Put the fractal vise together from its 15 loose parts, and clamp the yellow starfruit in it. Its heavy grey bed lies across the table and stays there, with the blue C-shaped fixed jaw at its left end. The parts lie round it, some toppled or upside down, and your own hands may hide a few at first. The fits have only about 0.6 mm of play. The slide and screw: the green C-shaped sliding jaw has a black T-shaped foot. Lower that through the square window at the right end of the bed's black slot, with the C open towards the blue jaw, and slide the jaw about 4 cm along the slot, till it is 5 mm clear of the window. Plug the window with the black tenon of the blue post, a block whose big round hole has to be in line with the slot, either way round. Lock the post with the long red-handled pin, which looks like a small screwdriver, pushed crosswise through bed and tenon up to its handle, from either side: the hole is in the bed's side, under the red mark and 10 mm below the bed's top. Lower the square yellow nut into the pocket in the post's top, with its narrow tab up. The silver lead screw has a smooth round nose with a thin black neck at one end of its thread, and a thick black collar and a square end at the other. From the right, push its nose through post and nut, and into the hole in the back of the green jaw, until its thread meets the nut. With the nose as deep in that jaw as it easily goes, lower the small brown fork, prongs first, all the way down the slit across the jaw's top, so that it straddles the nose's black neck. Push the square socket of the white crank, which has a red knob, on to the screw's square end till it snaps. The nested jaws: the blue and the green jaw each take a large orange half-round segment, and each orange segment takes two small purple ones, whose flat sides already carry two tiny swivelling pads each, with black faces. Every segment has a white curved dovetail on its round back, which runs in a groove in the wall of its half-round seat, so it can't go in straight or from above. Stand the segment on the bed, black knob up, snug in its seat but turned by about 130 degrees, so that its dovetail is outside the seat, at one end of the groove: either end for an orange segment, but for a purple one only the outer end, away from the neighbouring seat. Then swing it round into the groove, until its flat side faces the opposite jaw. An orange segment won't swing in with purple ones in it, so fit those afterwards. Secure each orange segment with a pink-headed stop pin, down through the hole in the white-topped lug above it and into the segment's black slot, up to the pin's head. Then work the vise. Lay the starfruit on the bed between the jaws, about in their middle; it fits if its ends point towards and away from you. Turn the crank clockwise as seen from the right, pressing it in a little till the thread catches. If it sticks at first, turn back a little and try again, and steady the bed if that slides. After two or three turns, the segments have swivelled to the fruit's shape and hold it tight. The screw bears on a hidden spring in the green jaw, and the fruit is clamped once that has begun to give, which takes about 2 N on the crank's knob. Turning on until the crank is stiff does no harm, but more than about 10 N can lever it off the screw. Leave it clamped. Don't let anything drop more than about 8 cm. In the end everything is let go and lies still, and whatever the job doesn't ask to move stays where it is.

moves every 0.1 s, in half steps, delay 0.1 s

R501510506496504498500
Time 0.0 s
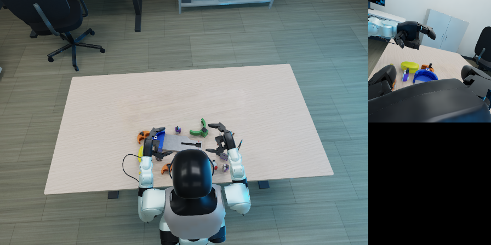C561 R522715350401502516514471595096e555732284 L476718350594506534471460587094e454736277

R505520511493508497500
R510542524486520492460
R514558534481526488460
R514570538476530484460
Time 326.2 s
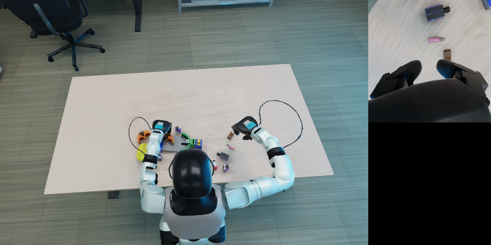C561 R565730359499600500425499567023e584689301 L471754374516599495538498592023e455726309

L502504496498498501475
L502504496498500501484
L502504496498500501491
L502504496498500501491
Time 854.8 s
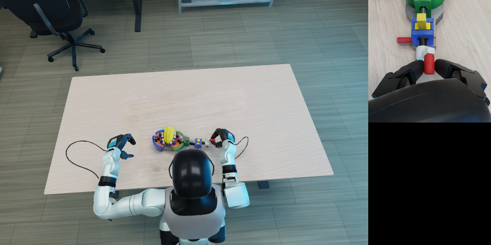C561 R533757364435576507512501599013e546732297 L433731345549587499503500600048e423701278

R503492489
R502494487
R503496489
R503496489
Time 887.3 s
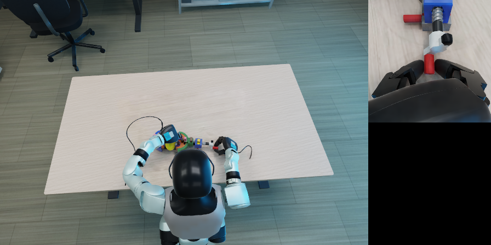C561 R537768357436577508512500599013e549733291 L476754372488590542598502522013e441713312

L500514493
L502514492
L501514490
L500500500500500500500
hold
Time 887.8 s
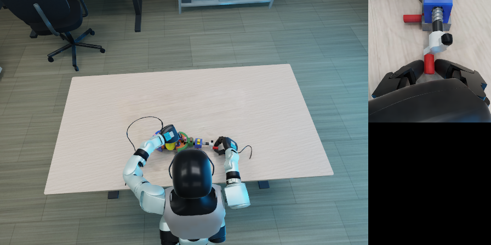C561 R537768357436577508512500599013e549733291 L476754372488589543598502522013e441714312

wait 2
L500494500
L499486498
L499464498
L498442501
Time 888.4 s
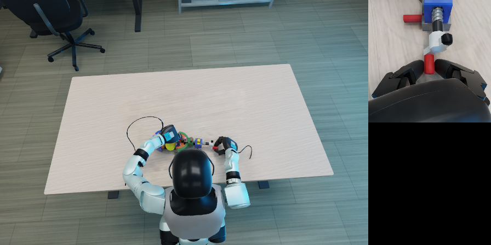C561 R537768357436577508512500599013e549733291 L476754372487590542598504521013e441713312

L494436499499492491500
L488440496496484486500
L480454487491474477500
L468464482489468474500
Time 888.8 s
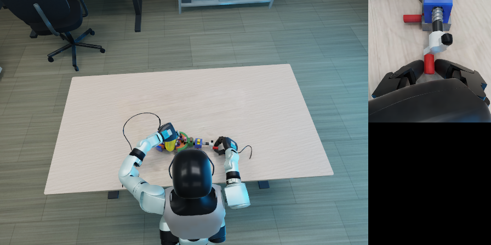C561 R537768357436577508512500599013e549733291 L473747370487592538596503526013e437711310

L466466483489464471500
L464466484489466474500
L466466486489466474500
L463466485489466474500
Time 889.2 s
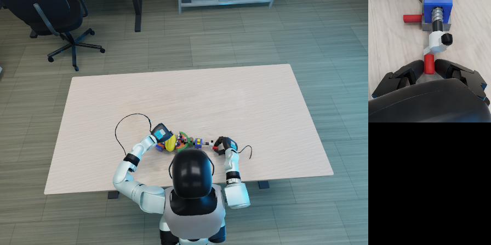C561 R537768357436577508512500599013e549733291 L467744365493596526589494545013e432710304

L464468484489464474500
L462466484488462472500
L462468484488462472500
L460468485489464474500
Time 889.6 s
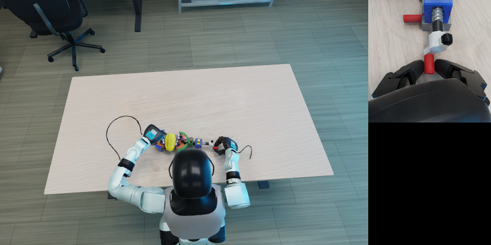C561 R537768357436577508512500599013e549733291 L460742361502599515577489563013e429709298

L460468485490464476500
L459468483489462474500
L459468483489462474500
L459468483488464477500
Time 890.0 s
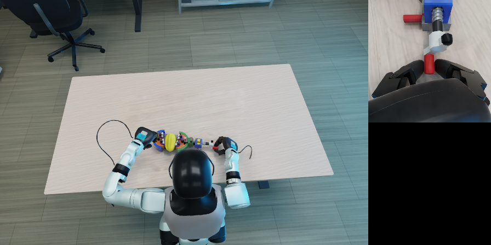C561 R537768357436577508512500599013e549733291 L453739356514599506560487579013e426707292

L460468485488464477500
L460470485488464477500
L457470484488464477500
L455470483488462477500
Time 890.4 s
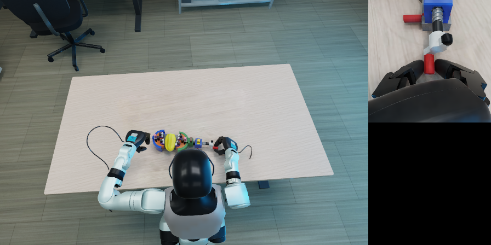C561 R537768357436577508512500599013e549733291 L446737352527596500540489591013e424704286

L456470482489464479500e495490473
L461470486490468480500e497494476
L471472495496476486500
L475478494495480489500
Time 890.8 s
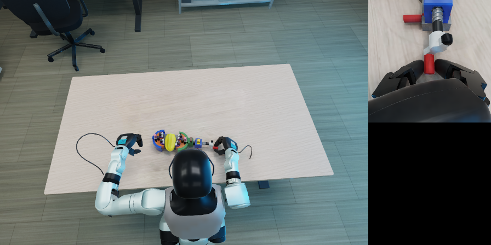C561 R537768357436577508512500599013e549733291 L440734348539592497521494598013e423702281

L475484494495482491500
L477486493495484491500
L479484497496484493500
L481486495497484495500
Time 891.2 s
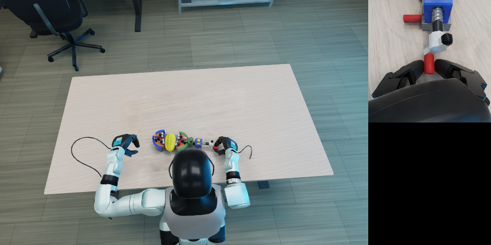C561 R537768357436577508512500599013e549733291 L437733346545589497512497599013e423701279

L481486495497486495500
L481488495497486495500
L485488498498490497500
L488492500499492498500
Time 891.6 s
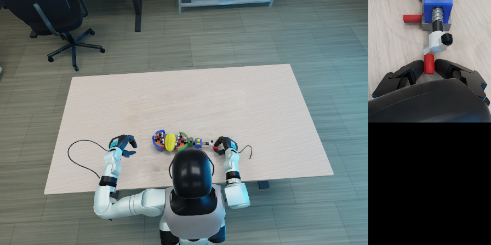C561 R537768357436577508512500599013e549733291 L435732344548587498505500600013e423701278

L492494503
L492494503
L494494501
L494494501
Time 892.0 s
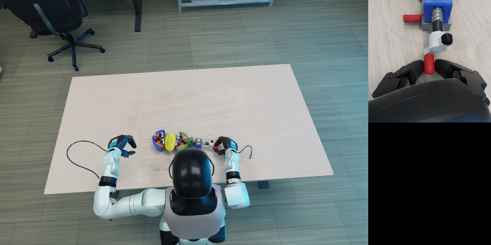C561 R537768357436577508512500599013e549733291 L434731344549587498503500600013e423701278

L494496501
hold
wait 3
L510508501505500504500
L518516503509500506500
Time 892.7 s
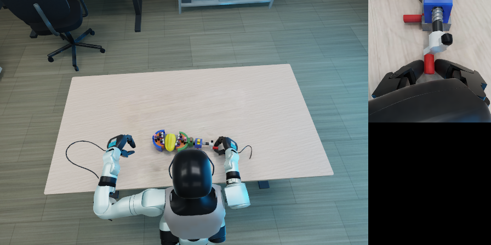C561 R537768357436577508512500599013e549733291 L433731345549587499502500600013e423701278

L538534505522500512485
L551550506529500517485
L563558506534502521492
L564558508535502523500
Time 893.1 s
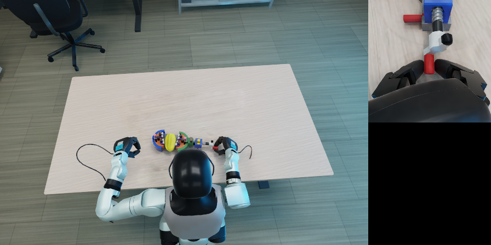C561 R537768357436577508512500599013e549733291 L440737345543589511502487599000e424705276

L565556507535502523500
L567560506535502523500
L550542502525502518500
L551540503525502518500
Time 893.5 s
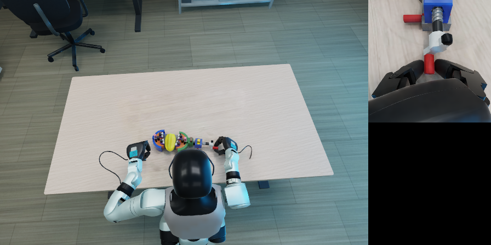C561 R537768357436577508512500599013e549733291 L450746347532590529504468595000e428715276

L556546503528502518500
L550540502523502514500
L551542499525504518500
L553540502527504516500
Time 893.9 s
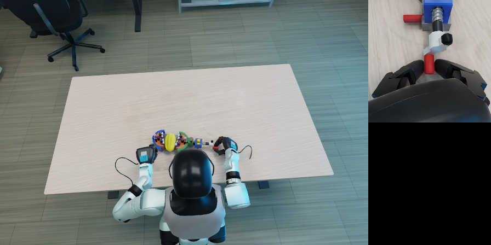C561 R537768357436577508512500599013e549733291 L457753348524588542506456589000e434723277

L552536501522504512500
L544530499517506513500
L542524500516506511500
L545524500518506510500
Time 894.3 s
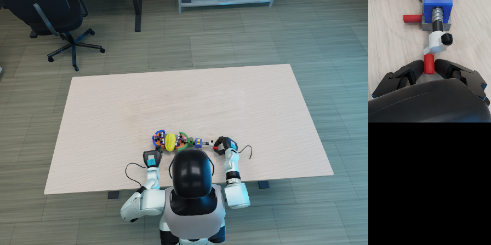C561 R537768357436577508512500599013e549733291 L463759349517584552509446584000e440728278

L539520499515506509500
L537516498513506506500
L532508499509506504500
L532506499508506502500
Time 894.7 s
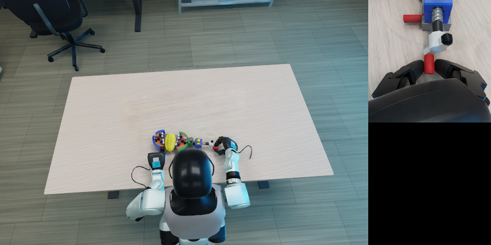C561 R537768357436577508512500599013e549733291 L466763349512580558512440579000e445731279

L532506499509506504500
L534508498509506504500
L534508498509506504500
L531504497507508500500
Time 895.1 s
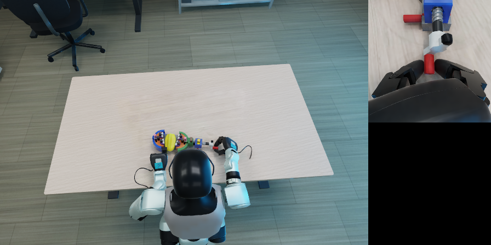C561 R537768357436577508512500599013e549733291 L468764350510578561513438577000e447733279

L527500498504508500500
L525496499503508498500
L525494499503506498500
L524494497503506498500
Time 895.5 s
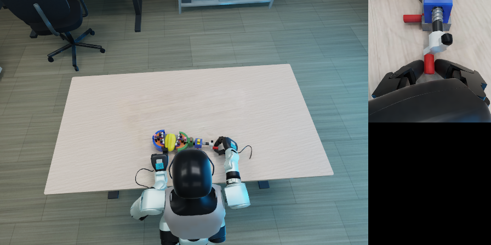C561 R537768357436577508512500599013e549733291 L468765350509578562514437576000e448733280

L524494497503506498500
L520494497502506499500
L512496500
L507498500
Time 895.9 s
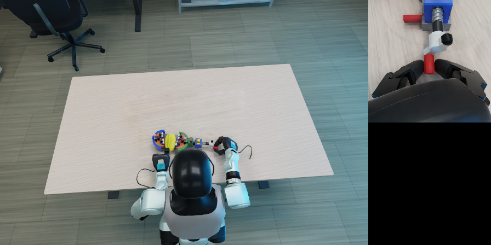C561 R537768357436577508512500599013e549733291 L471765349511577563516436575000e448733280

hold
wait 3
L500500504
L502500511
L502500515
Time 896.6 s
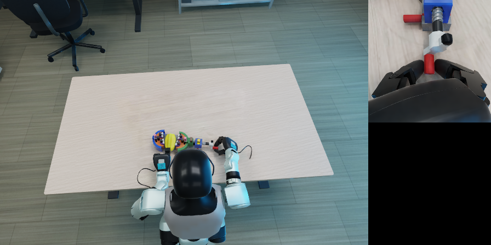C561 R537768357436577508512500599013e549733291 L472764350512577563516436575000e449734280

L500504514
L498504513
L497506511
L497504511
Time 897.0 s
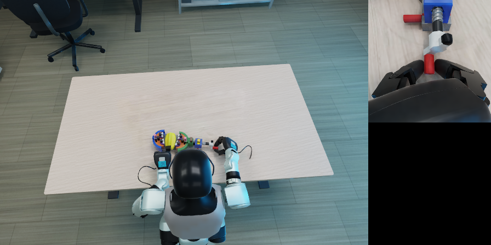C561 R537768357436577508512500599013e549733291 L472764352512576564517435574000e449734282

L496504509
L497504507
L497504502
L497504502
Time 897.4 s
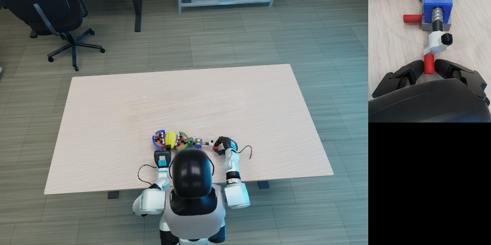C561 R537768357436577508512500599013e549733291 L473764354512576563517436575000e450734283

L496502500
L496502500
hold
hold
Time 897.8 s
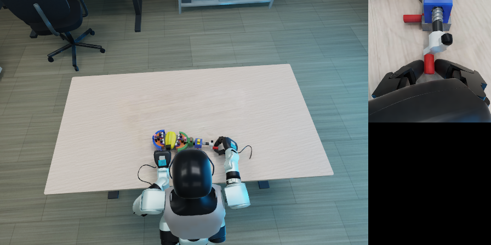C561 R537768357436577508512500599013e549733291 L472765354512577563516436575000e450734283

hold
hold
R495498496 L499500498
R491494494 L500498496
R486490492 L500498493
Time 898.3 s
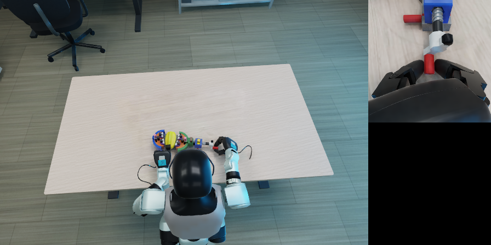C561 R537768357436576508513500599013e549733291 L472765354512577563516436575000e450734283

R484490493 L499496491
R490494495 L500498496
R491492494 L500496493
R492488491 L500494488
